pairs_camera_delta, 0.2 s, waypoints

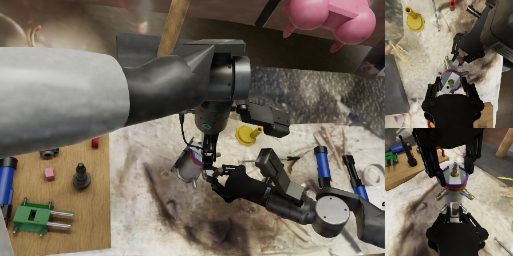R 46 109 719, -86 -27 44, 49 -71 51, 18. L 30 50 657, -2 45 89, -1 89 -45, 51. Camera 707, 28 -44 -85

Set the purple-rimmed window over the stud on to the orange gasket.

R: position x=+0 y=+0 z=+0 rotation rx=+0.1 ry=+0.0 rz=+0.0 grip=-18 | L: position x=-1 y=+1 z=+2 rotation rx=+0.0 ry=+0.0 rz=+0.0 grip=-41
